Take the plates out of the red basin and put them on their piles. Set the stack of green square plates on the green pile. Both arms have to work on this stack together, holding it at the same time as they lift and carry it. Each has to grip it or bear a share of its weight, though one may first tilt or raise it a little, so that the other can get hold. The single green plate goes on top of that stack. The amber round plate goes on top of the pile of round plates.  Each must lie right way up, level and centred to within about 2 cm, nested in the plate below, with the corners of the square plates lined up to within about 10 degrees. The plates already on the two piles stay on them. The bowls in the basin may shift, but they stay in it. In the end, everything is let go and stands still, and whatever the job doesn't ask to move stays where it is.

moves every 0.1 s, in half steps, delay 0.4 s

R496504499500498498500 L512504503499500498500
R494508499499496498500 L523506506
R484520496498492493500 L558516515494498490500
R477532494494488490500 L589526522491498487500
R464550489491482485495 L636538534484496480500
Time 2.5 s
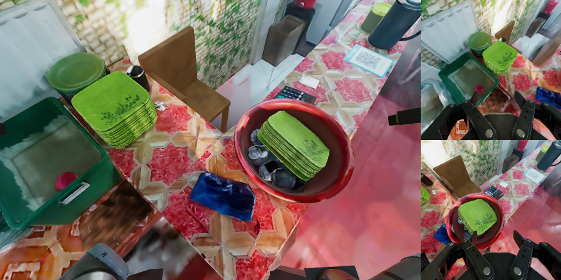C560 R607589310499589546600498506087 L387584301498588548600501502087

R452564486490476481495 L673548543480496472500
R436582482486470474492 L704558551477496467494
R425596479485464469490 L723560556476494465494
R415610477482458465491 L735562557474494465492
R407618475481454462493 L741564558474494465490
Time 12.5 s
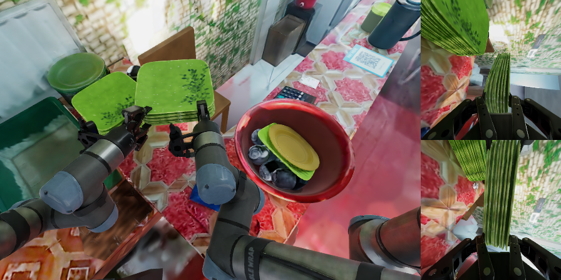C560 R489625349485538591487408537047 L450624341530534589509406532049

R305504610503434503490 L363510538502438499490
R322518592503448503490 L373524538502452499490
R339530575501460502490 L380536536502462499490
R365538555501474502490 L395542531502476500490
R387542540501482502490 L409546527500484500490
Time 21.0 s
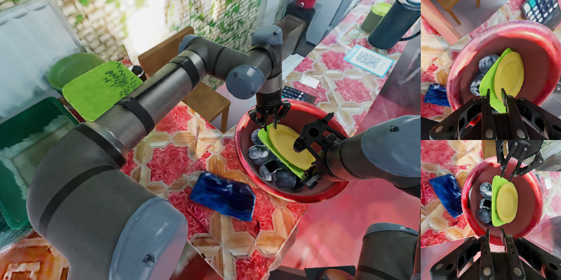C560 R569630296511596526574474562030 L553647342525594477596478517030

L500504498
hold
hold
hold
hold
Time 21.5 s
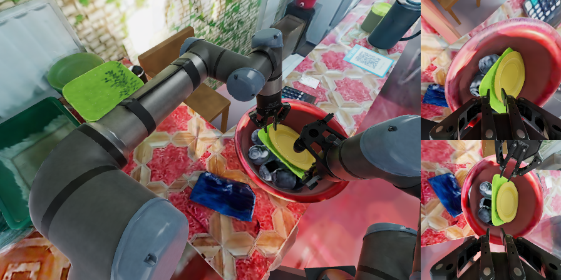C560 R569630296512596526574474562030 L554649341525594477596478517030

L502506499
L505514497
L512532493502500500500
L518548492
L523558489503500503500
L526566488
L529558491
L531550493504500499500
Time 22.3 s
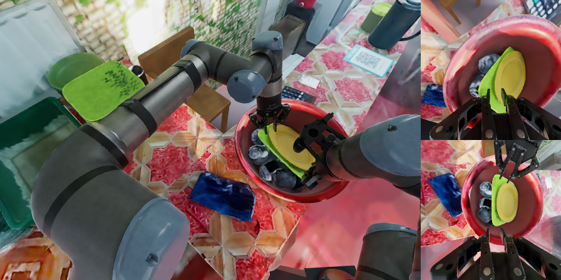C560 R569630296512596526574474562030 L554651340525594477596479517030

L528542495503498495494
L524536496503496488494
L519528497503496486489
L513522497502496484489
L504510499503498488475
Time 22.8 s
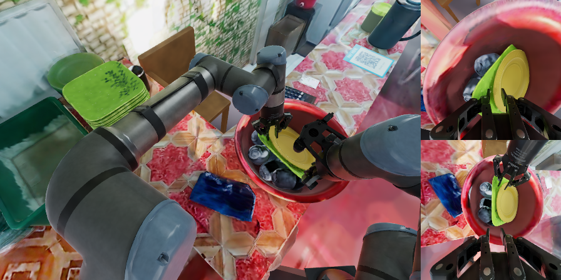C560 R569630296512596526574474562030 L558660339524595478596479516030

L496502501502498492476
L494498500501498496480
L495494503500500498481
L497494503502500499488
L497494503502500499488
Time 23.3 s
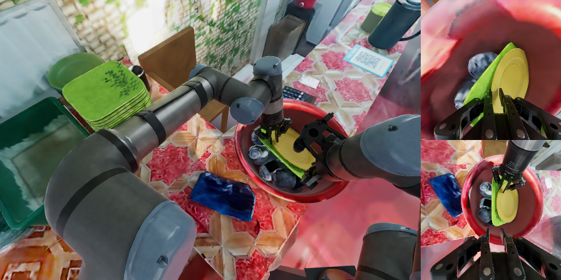C560 R569630296512596526574474562030 L561665338530593479595473518020

L497494503502500499488
L497494503
L497494503
L498496501
hold
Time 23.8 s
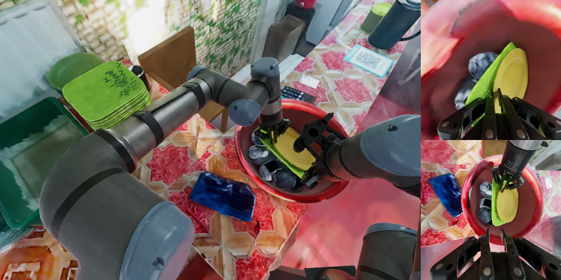C560 R569630296512596526574474562030 L561665338531593480594472518012

hold
hold
hold
hold
L504496501499498496490
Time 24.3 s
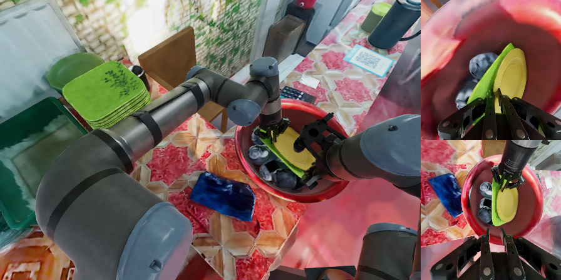C560 R569630296512596526574474562030 L560664338532593481594471518011

L505492503500498490490
L511480507502494474490
L516468510504490458490
L516450512505488448490
L513434514506486444491
L497400512505490454493
L483370510507492465495
L462344511507494471500
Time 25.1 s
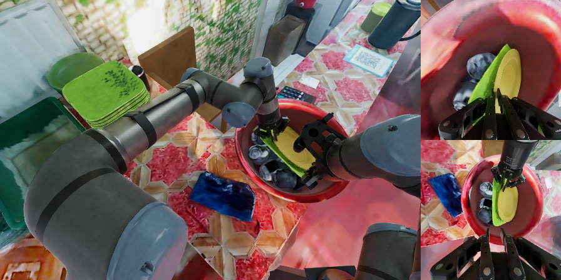C560 R569630296512596526574474562030 L561662339541590482591463519009

L447330514508494475500
L411336519513488474500
L379346521516484471496
L336372529521474466496
L302396535526468461496
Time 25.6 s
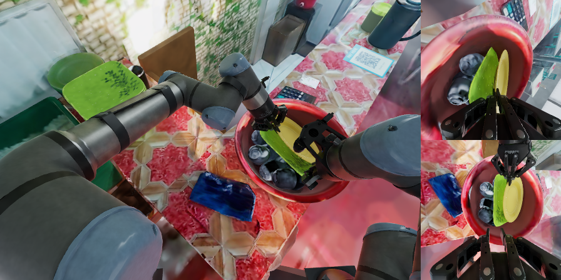C560 R569630296512596526574474562030 L560647341560579488579443523005

R495506505502500499500 L280420538529462458496
R489512512 L265434540530460456496
R474530531506502493500 L260446543529458458496
R462544546509504490500 L258452544529458460496
R450558562512504484500 L259458547525456465496
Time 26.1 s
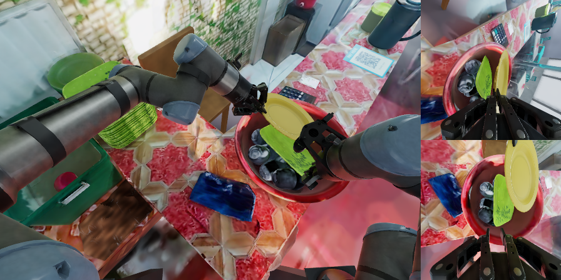C560 R569630296512596526574474562030 L540626345573568501566429524005

R443568570515506483500 L259464549522456468496
R441570572515506483500 L258470551518456476496
R443568572515506483500 L259476555515456481496
R452556558512504486500 L259482557512458486496
R462544546509502488500 L258486559508458492496
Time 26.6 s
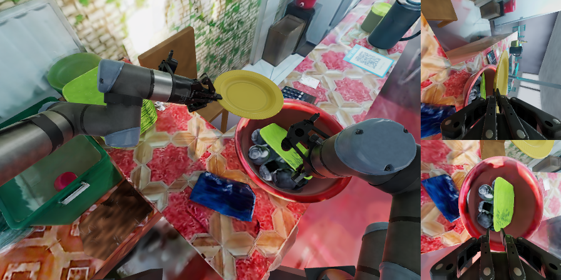C560 R565635301516594529573469560030 L504618352582550527544414525005

R474528531506502493500 L260490561505458495496
R483516518505500497500 L260494561503458497496
R491506512 L261494564502458499496
R494502507 L263496566500458498496
R497500503 L263496566500458500496
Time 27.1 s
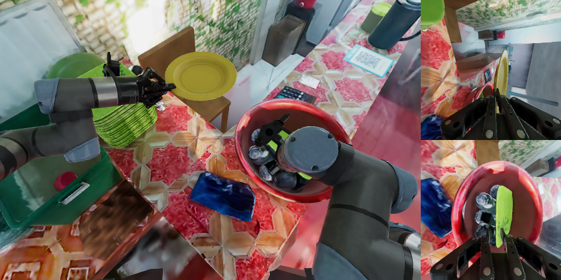C560 R558644311525591534572459556030 L467614361578539549529408527005

L264496569500458500496
L263496573500458500496
L263496573500458500496
L265496575500458500496
L266498577500458500496
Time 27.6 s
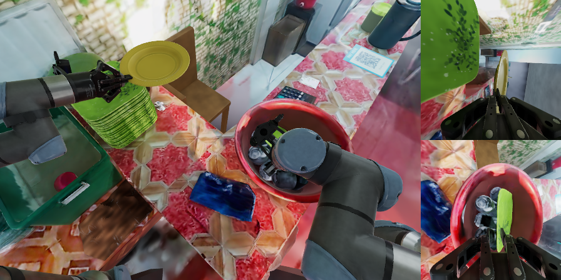C560 R556646312526590536572458556030 L432614371565538566522408532004

L266498577500458500496
L268498580500458500496
L276510578502460500496
L285522576502464499496
L312548568502472499496
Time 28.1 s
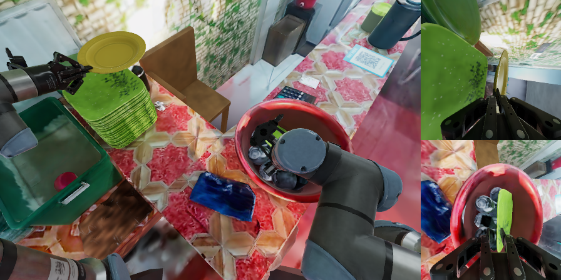C560 R556646313525590536571458556030 L396613382549538578515408536004

L335572560500478498496
L367586547500486500496
L393592539500492500496
L423580528
L445564521
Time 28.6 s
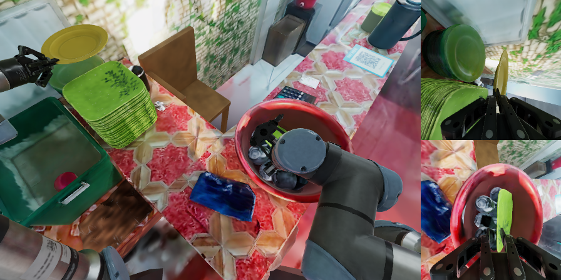C560 R556646313525590536571458556030 L364616393533538586507408538004

L466542514
L480526507
L490514506
L495508503
L498504501
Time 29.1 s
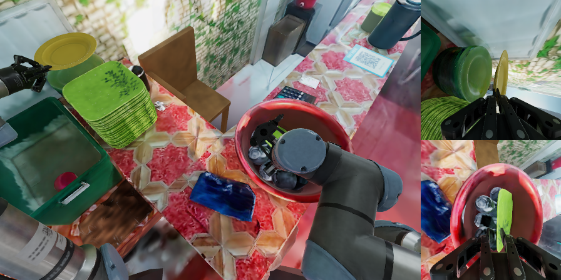C560 R556646312525590536571458556030 L349628399529538588505408538004

hold
hold
hold
hold
hold
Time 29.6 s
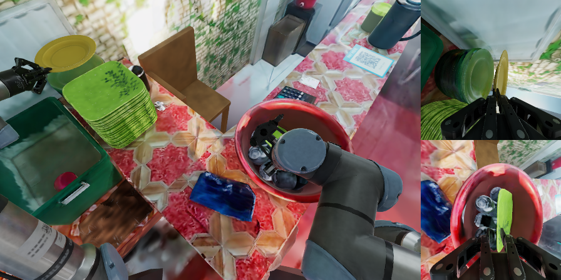C560 R556646312525590536571458556030 L347630399529538588505408538004

R506504508 L498506501
R515510516500502498500 L498514501
R526524529503502497500 L493536502498500501496
R537538540506504493500 L489554501
R539552541509504488495 L487568501497500503496
R537560540512504484495 L487574501
R531558533512502484493 L492576500
R524552527512502486490 L494574499
R515538516509502490484 L498564500
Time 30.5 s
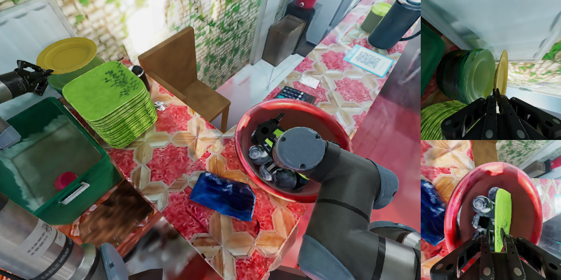C560 R558648315527589537572456555030 L346634400529538588506408538004

R506526508505502495485 L499552498
R502518500503500497476 L500536498
R499512498500500498479 L500524498
R499508498500500498487 L500514498
R499504498500500498490 L500508498
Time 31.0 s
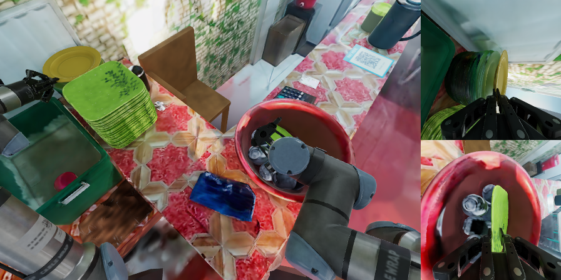C560 R562656320533585541569449551022 L345644400528539588507408539004

L500504498
hold
hold
hold
hold
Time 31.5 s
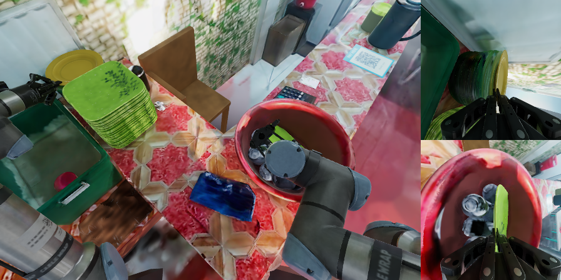C560 R562657320534584542569447550004 L345648400528539588507408539004

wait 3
R500490500 L501494502500500502514
R496480501 L501490504500500502509
R487446503501500496496 L500488506484500506518
R476414506503500497496 L502486509468502511518
R461376509506500493496 L502488509447502515513
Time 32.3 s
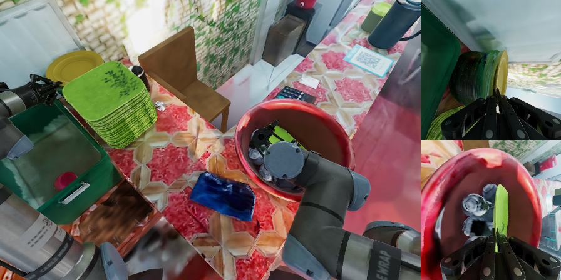C560 R562657320534584542568447550004 L345648400528539587507408539004

R452346509509498490496 L504490507431504520512
R425338510514494485496 L506494501427504521506
R402336513517488480496 L507496498427504521500
R364364515525478475496 L502492482444504517500
R333394518530470470496 L499488473464504512500
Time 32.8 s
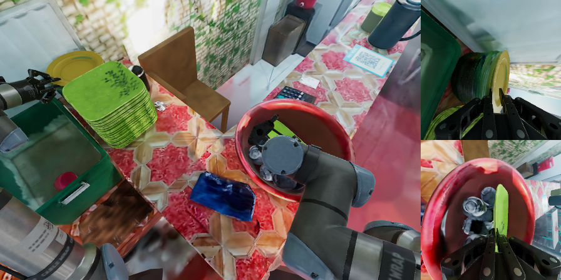C560 R560649320537583542567445550004 L344647401527550582510414550021

R307428522535460466496 L489472452480502507509
R290452524538454462496 L483460436491502504509
R283468528540450465496 L474434415496500501535
R280478529540446465496 L468416397498500500535
R284482532536440470496 L469406393498500500540
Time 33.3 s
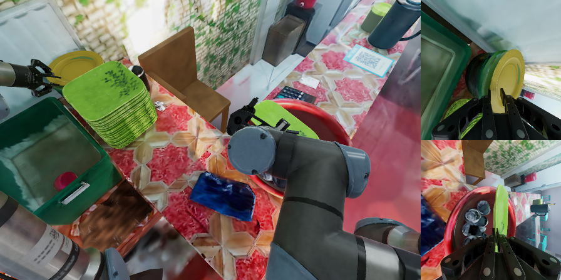C560 R544628323542573553556433548004 L344646400522576561518435574026

R287482535533436473496 L469402393500500500540
R299482538528434478496 L474420413500500500540
R311482539523432483496 L480436431500500500527
R333484541517434488496 L488460456500500500517
R352484541515436491496 L492476473500500500513
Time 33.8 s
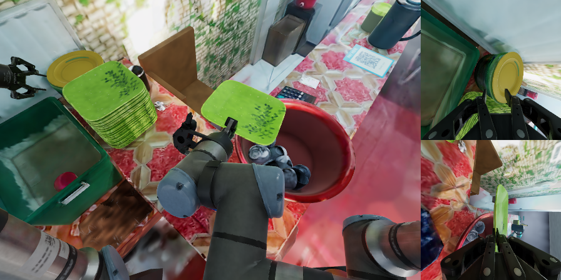C560 R513623327536553577529415545004 L340635387521578559519438576054

R361482546512436495496 L497488487
R366480549509432498496 L500496494
R357480561506424500496
R344478570504416499496
R329474583504408501496
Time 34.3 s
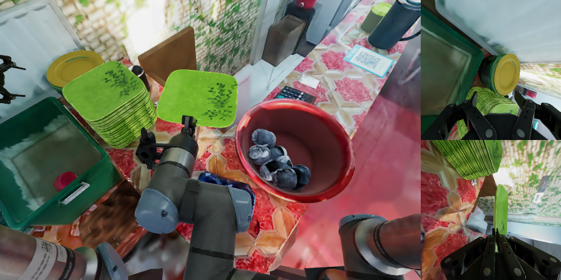C560 R484621333510542590506409541004 L337626377521578559519438576088

R320470591506404501496
R316470600505406503496
R313472604505406503496
R320486599505420503496
R327502591505434503496
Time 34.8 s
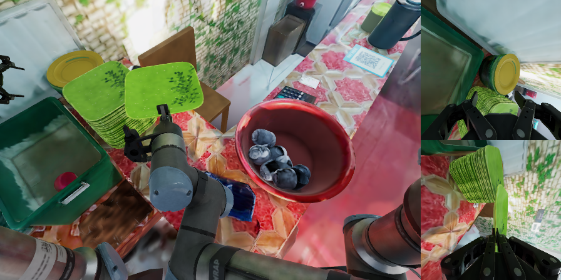C560 R462620342476542588489409540004 L337626377521578559519438576088

R350518574503454503496
R368532558503468503496
R401532541501482502496
R425530529502490500496
R452520517
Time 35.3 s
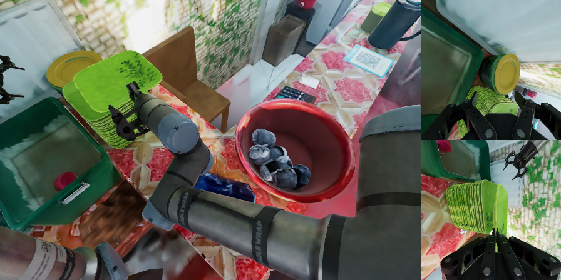C560 R434619356440540569474409531004 L337626377521578559519438576088

R470510511
R484504506
R491498502
R496496501
R498496501
